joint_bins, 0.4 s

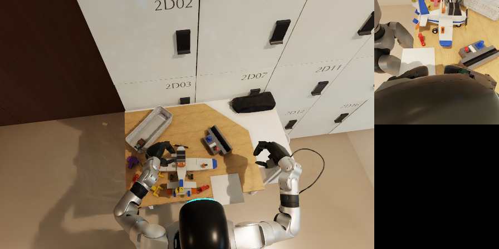R joints -7 -58 -16 -4 -3 22 48, 285 -255 196, -1 77 -64, 100 1 -1, 23, tips -29 68 130, -28 98 125, -56 43 54. L joints -37 42 -41 -1 -9 42 0, 350 81 105, -4 -64 -77, 100 -5 -1, 23, tips 7 68 130, 3 97 131, 43 42 58. Camera -32 39 1115, 47 -3 -88, -7 -100 0

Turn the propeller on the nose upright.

128 128 128 128 128 128 128 78 128 128 128 128 128 128 128 128 128 126 133 132 121 125 133 124 82 128 128 128 128 128 128 128 128 128
